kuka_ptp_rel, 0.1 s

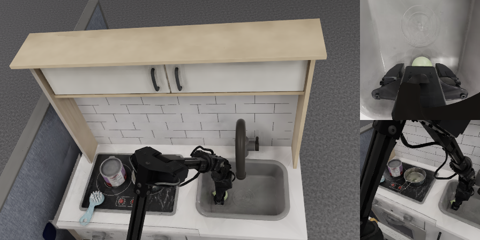R joints -28 36 16 3 37 62, 302 -157 -38, 1 0 -100, -100 -2 -1, 51. Camera -194 -255 886, 62 21 -76, 15 -98 -15

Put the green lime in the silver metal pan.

PTP_REL {A1 -0.04, A2 0.12, A3 0.54, A4 0.07, A5 -0.70, A6 0.04}
GRIP(47.7)
